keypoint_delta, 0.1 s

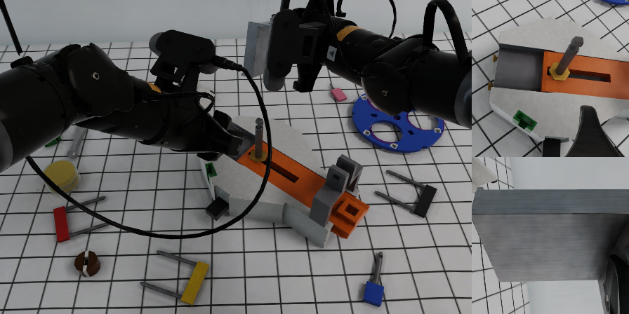R 54 340 517, -50 30 81, 13 -90 41, 4. L -25 388 358, 53 72 46, 77 -18 -61, 35. Camera 581, -2 77 63, 100 2 0

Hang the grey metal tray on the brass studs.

R520481468485464502482470492 L523481497492482538493481523
